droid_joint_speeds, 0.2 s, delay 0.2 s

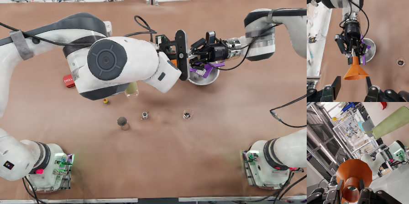R joints 13 4 5 -141 96 89 -26, 348 -116 346, -26 96 8, -51 -6 -86, 30. L joints -34 -14 -35 -118 15 140 12, 261 -51 481, 47 -41 -78, -88 -9 -47, 45. Camera -82 9 1055, 33 0 -94, -1 -100 -1

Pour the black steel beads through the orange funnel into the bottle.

[-0.03, 0.10, 0.00, 0.01, 0.06, -0.24, -0.08, 1.00, 0.01, 0.04, 0.00, 0.01, 0.05, 0.03, -0.03, 0.47]
